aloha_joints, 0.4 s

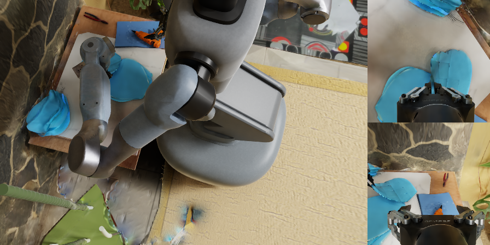R joints -111 80 30 123 7 -14 -2, 300 -199 467, 81 13 -57, 14 -99 -3, 103. L joints 14 -57 48 -101 -143 -29 -70, 397 39 421, 17 -13 -98, 77 -60 21, 8. Camera -81 477 1690, 9 -26 -96, -95 -31 0
[0.250, -0.993, 0.834, -1.761, -2.502, -0.500, -1.218, 0.08, -1.941, 1.391, 0.522, 2.143, 0.129, -0.251, -0.034, 1.00]

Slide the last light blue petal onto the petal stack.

[0.339, -0.883, 0.872, -1.980, -2.419, -0.533, -1.165, 0.00, -1.941, 1.391, 0.522, 2.143, 0.129, -0.251, -0.034, 1.00]
